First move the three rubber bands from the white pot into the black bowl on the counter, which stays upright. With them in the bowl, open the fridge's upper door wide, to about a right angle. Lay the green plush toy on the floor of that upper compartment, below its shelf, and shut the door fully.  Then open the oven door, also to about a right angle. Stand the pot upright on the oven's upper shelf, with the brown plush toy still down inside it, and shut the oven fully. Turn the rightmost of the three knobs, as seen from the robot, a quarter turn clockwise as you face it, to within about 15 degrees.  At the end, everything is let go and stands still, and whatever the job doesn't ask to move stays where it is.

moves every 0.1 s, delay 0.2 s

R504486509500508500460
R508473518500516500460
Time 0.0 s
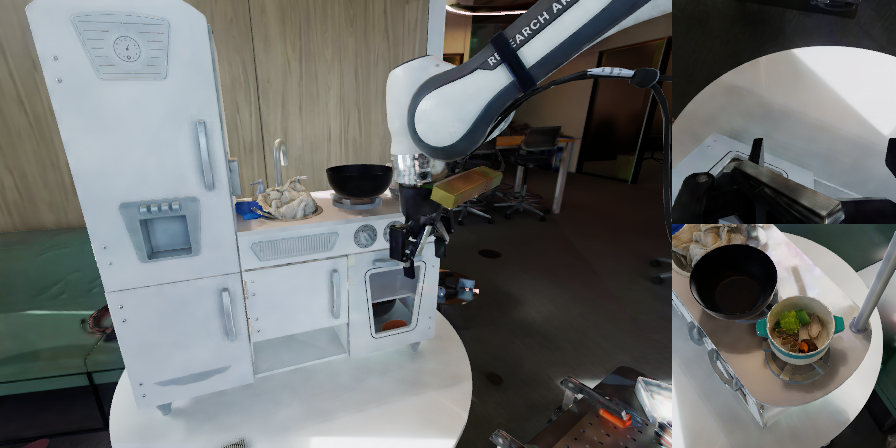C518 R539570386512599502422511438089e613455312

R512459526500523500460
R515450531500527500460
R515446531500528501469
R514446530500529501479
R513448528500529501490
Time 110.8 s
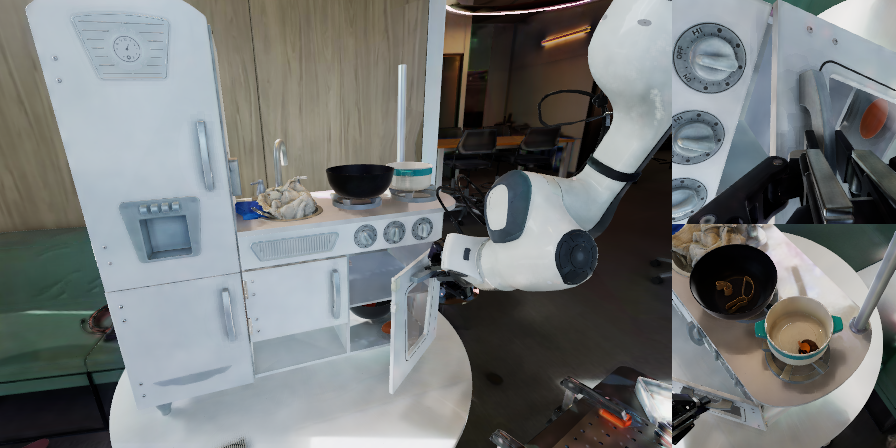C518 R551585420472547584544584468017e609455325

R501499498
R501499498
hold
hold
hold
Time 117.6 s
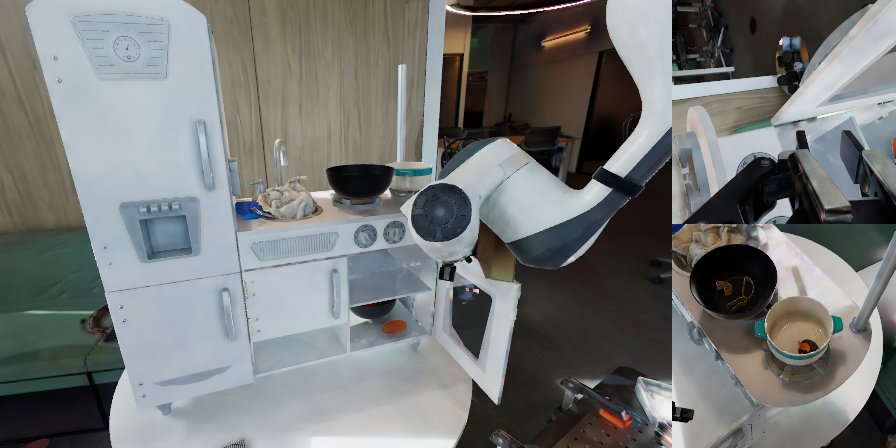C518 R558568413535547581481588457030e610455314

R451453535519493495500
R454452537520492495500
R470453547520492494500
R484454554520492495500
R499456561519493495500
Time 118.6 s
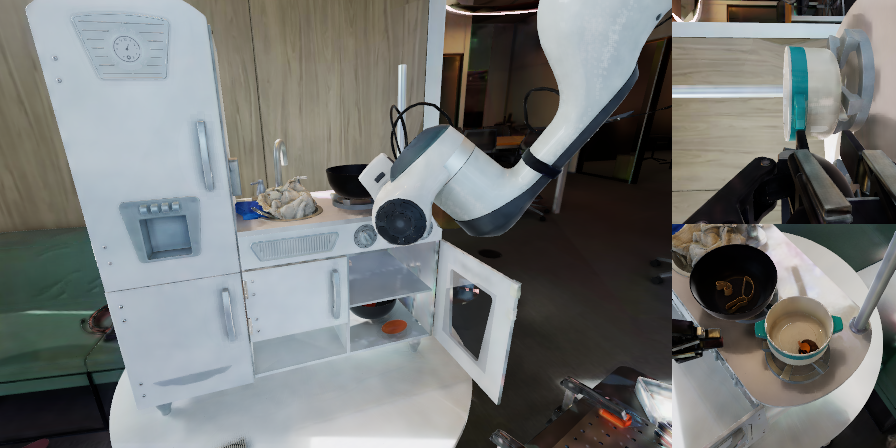C518 R540537441522503597500600496030e601457326

R499493506503499501500
R499493506503499501500
R500494506
R501497505
R502499504
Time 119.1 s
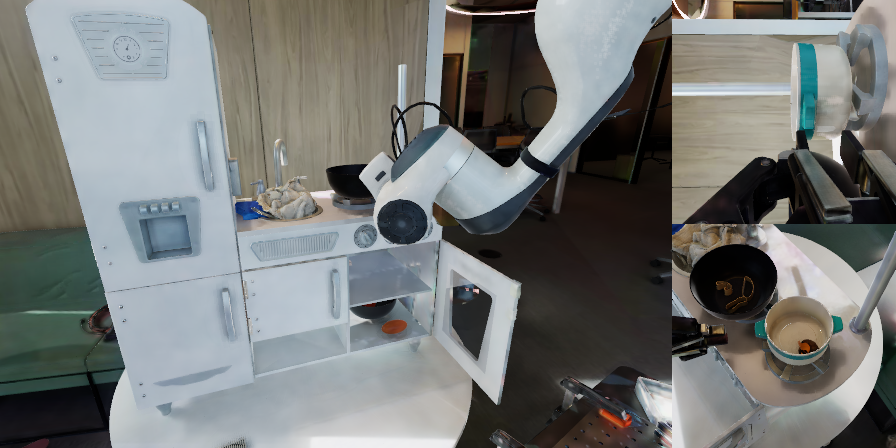C518 R540535442521501598500600499030e601457326

R502500503
hold
hold
hold
hold
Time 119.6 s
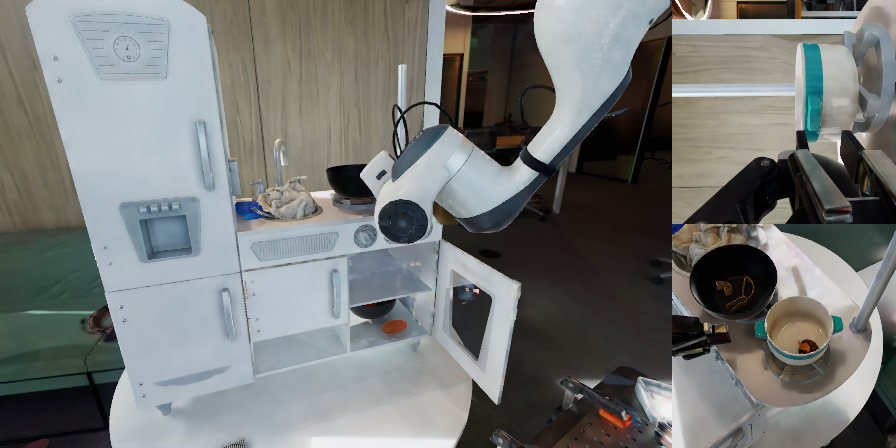C518 R540535444521500598500600500030e601457327

R502500511
R504500520
R506501527
R504503522
R501505519
R499504516
R498503515
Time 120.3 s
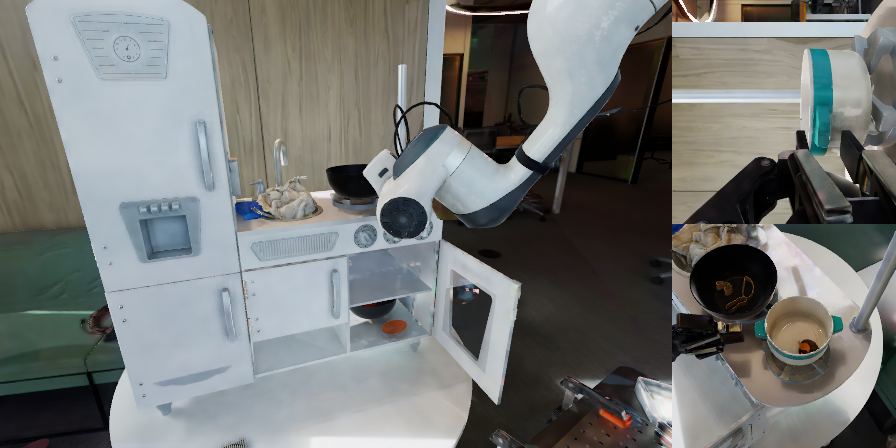C518 R543534450522498598501600502030e601457330

R499503514
R499503512
R499503511
R499503510
R499503510
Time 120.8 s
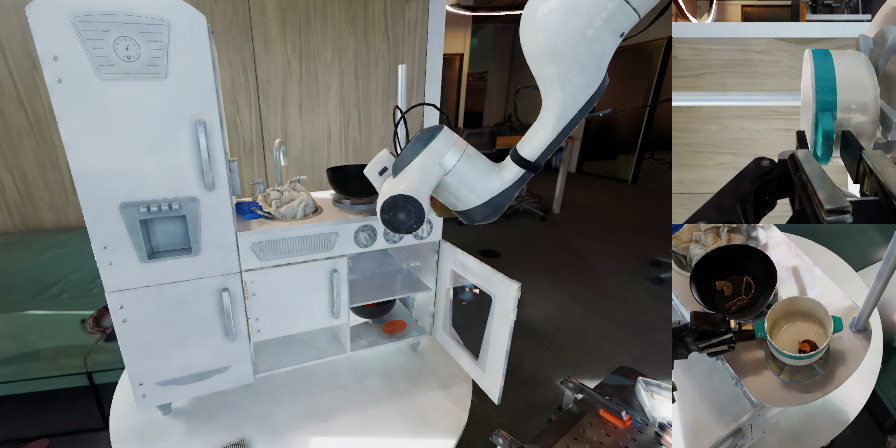C518 R543534455522498597501600502030e600458333

R498503508
R498503505
R497503503
R497503501
R497503501
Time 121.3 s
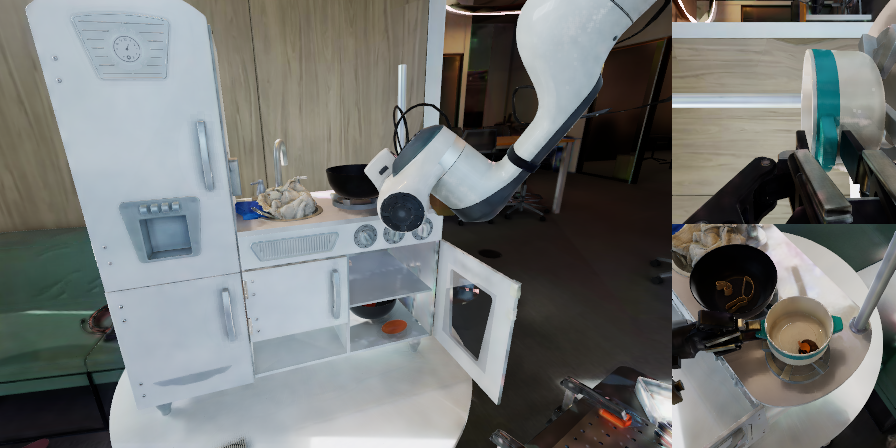C518 R544534458522498597501600502030e599458334

R497503501
R498502500
hold
hold
hold
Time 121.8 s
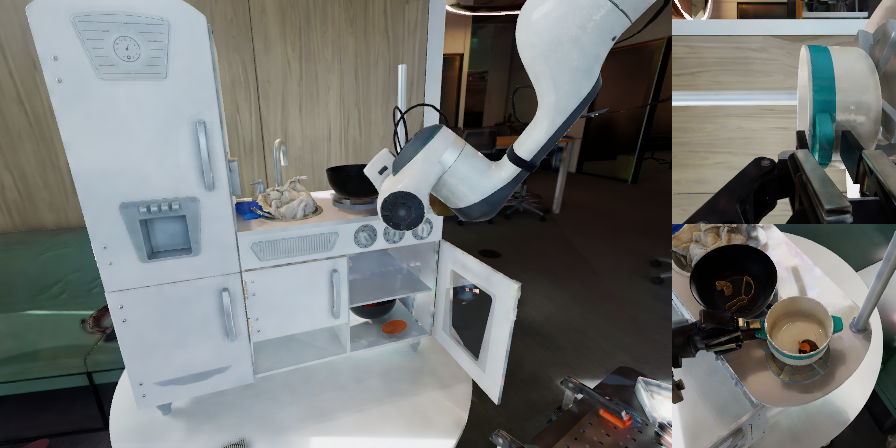C518 R543535458521500598500600500030e599458334

hold
hold
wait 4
R501498500500500500469
R501498500500500500469
R501499500500500500473
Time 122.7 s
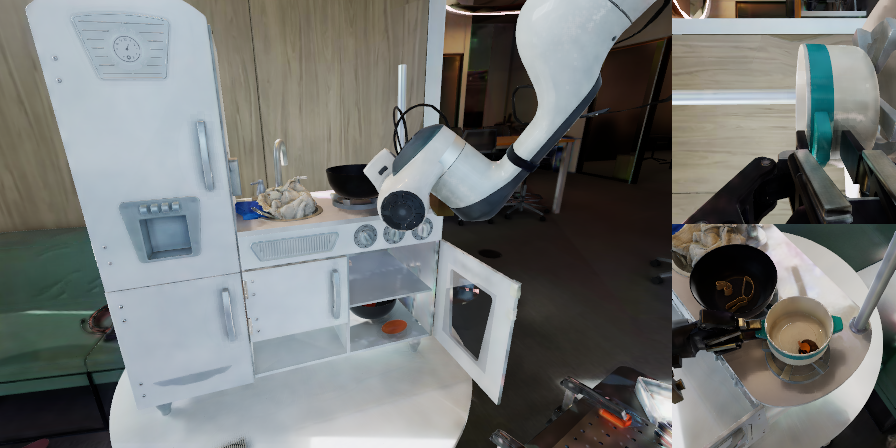C518 R543535458521500598500600500028e599458334

R500499499500500500483
R500499499500500500485
R500499499500500500485
R500499499500500500486
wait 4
R501482499
R501465499
R501467499
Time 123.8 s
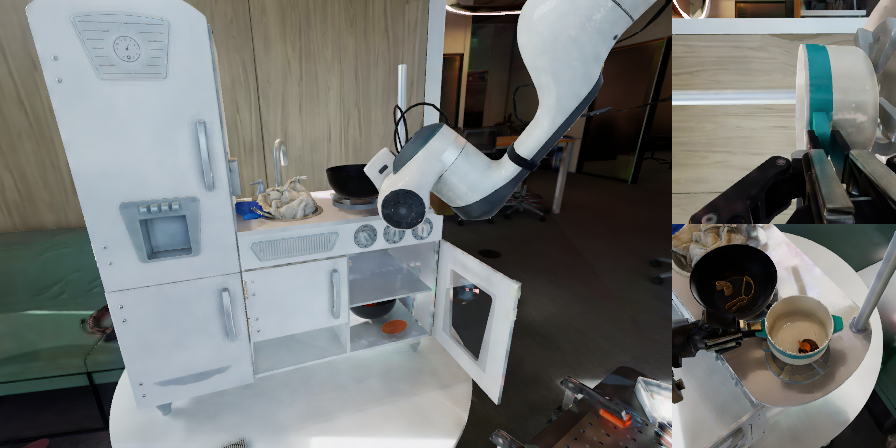C518 R543535458521500598499600500014e600458333

R502475499
R503489499
R502500500
R503505501498502498490
R503505501498502498490
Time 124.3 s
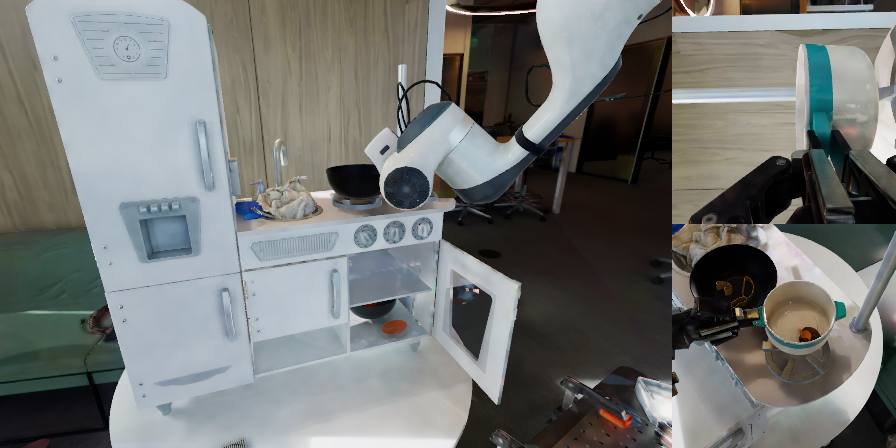C518 R542525458519499598498600501014e603457329

R502504501
R501504501
R499503501
R499502501
hold
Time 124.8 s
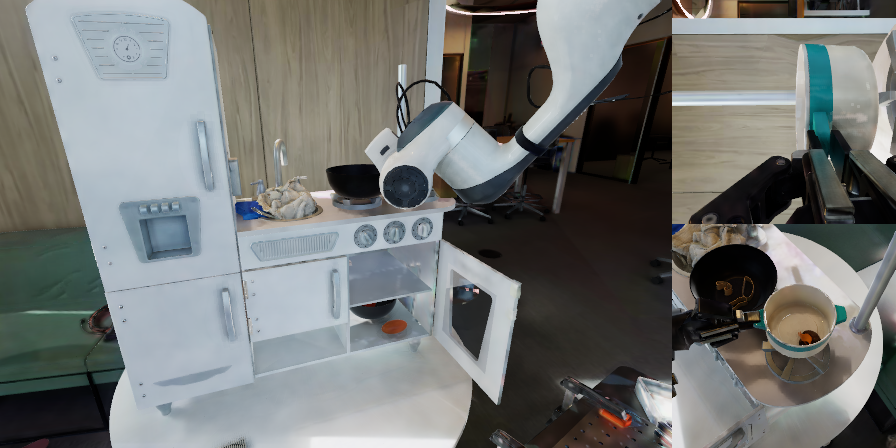C518 R543526458521500598500600500014e603457329

hold
R499499501
R499498501
R499498501
R504499487
R509499473
R514500459501499500490
R513497460
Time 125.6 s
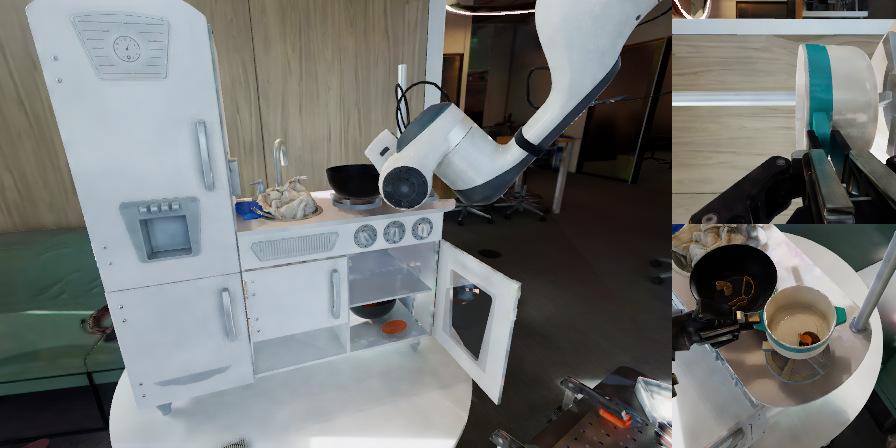C518 R544527457521501598500600499014e603457328

R517494453
R521493449503499501490
R523493444503499501490
R520493454503499501490
R520493452503499501490
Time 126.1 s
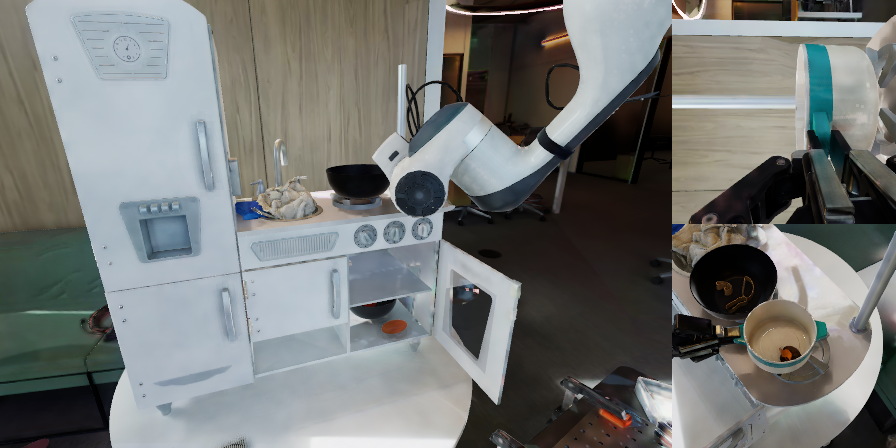C518 R547528446520503598501600497014e607455321

R521494451503499501490
R521496446503499501490
R518495455503499501490
R513497454504499501490
R508499452504500500490
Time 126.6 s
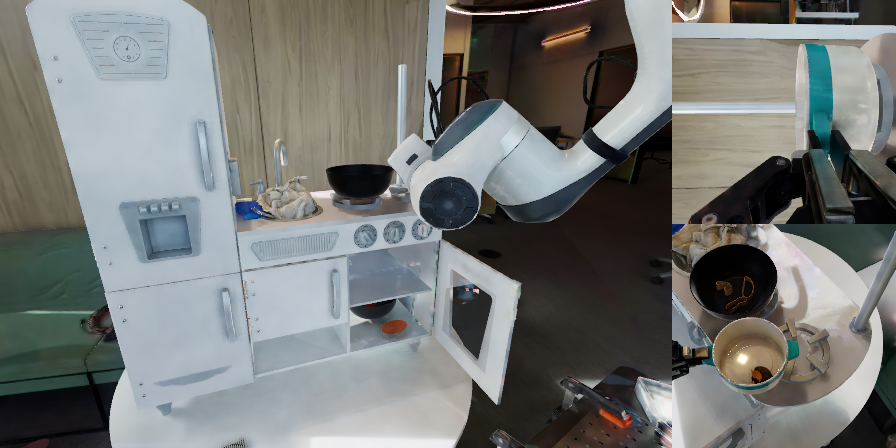C518 R551529430519503598500600497014e614455308

R503503447504501500490
R503501458503501500490
R498502461503501499490
R494504463503502499490
R488507459503502499490
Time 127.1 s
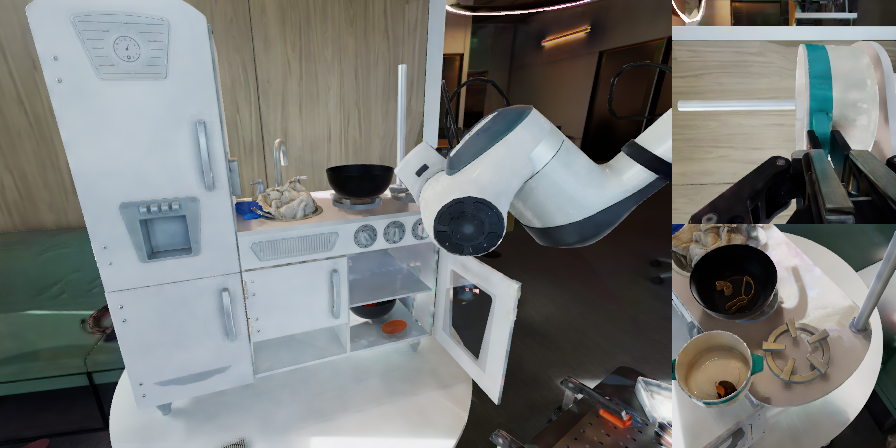C518 R550531415520503598499600497014e618456301

R490506467503502499490
R487512469503502499490
R485516470503502500490
R481522467502503501490
R484518475502502501490
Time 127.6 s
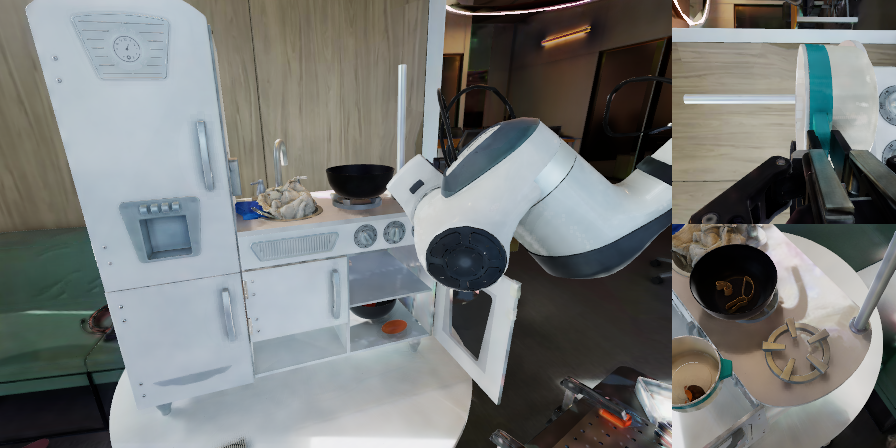C518 R546534403522502598501600498014e616456302

R486526481
R490533487502501502490
R491541487502501502490
R494533490502501502490
R495535493503501501490
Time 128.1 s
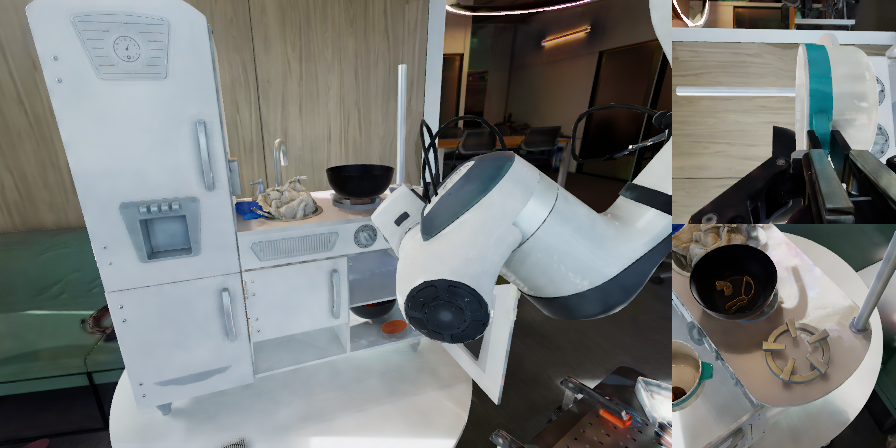C518 R541543396522502598501600498014e607456309

R495537495503500502490
R495542497503499502490
R494533498504498501490
R493535499504498501490
R493537499504497502490
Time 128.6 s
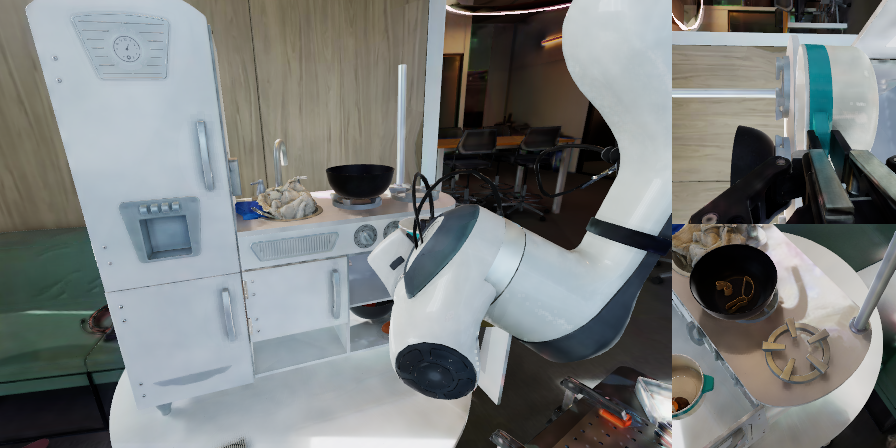C518 R541557393523503597501600496014e594458321

R492542498504497502490
R494533499504497502490
R494535500504498501490
R493537500504498502490
R493542500504497502490
